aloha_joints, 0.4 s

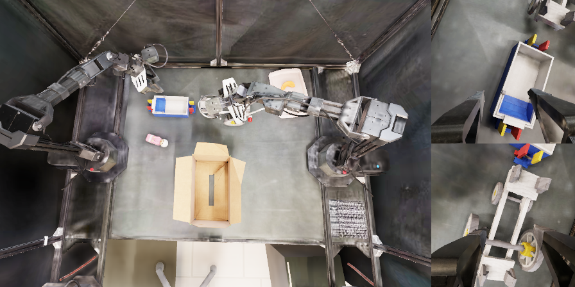R joints -23 9 8 1 48 -45, 184 -21 139, 13 36 -92, 91 33 26, 51. L joints 66 -7 34 -38 52 60, 272 231 126, 1 -56 -83, -91 -36 22, 51. Camera -144 -1 987, 21 1 -98, 2 -100 -1
[1.156, -0.116, 0.593, -0.661, 0.912, 1.053, 0.78, -0.394, 0.159, 0.143, 0.024, 0.846, -0.782, 0.78]

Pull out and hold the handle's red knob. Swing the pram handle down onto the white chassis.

[1.018, -0.018, 0.397, -0.606, 0.918, 0.653, 0.80, -0.365, 0.025, 0.307, -0.061, 0.800, -0.918, 0.80]
